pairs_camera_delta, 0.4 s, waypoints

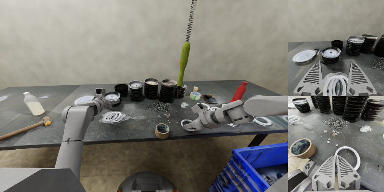R 276 206 711, -29 43 86, 88 -23 41, 7. L -252 35 790, 0 -9 100, 100 0 0, 119. Base. Camera 567, -1 -87 -50

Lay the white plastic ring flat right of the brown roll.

R: position x=+6 y=-2 z=+7 rotation rx=+0.7 ry=+0.2 rz=+0.4 grip=-7 | L: position x=+0 y=+0 z=+0 | base forward=+0 left=+0 turn_left=+0.0
